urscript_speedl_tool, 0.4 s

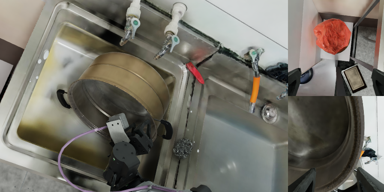R 489 935 282, 51 20 84, 36 -93 0, 51. L -104 746 369, 8 89 45, 99 -1 -16, 90. Camera 1207, 45 83 33, 88 -47 0

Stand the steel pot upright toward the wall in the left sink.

speedl(in_tool([0.015, -0.001, 0.002, -0.04, 0.05, -0.06]), a=5) # right
rq_move(112) # right
speedl(in_tool([0.000, 0.000, 0.000, 0.00, 0.00, 0.00]), a=5) # left
rq_move(0) # left
